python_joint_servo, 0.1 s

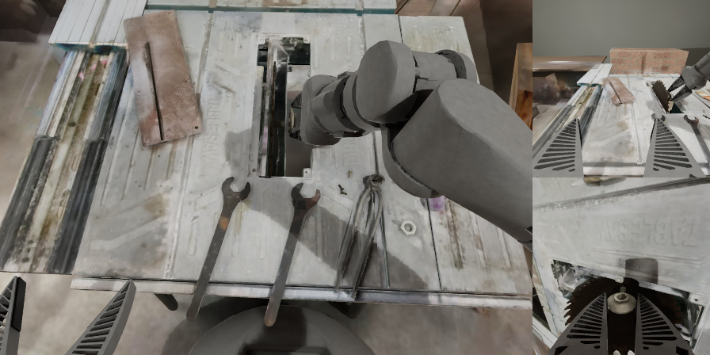R joints 1 -24 -65 -86 160 46 -52, 661 1 26, 45 26 -86, -89 1 -46, 47. L joints 128 -4 -9 -162 -5 16 -6, 332 268 165, 92 1 -39, 1 -100 -1, 119. Camera 317 40 551, 39 3 -92, 4 -100 -1
right.servo_j([0.014, -0.416, -1.139, -1.506, 2.799, 0.811, -0.907])
right.gripper.move(0.047)
left.servo_j([2.242, -0.068, -0.154, -2.831, -0.088, 0.285, -0.102])
left.gripper.move(0.119)

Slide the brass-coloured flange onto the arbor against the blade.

right.servo_j([0.006, -0.379, -1.141, -1.395, 2.811, 0.730, -0.862])
right.gripper.move(0.037)
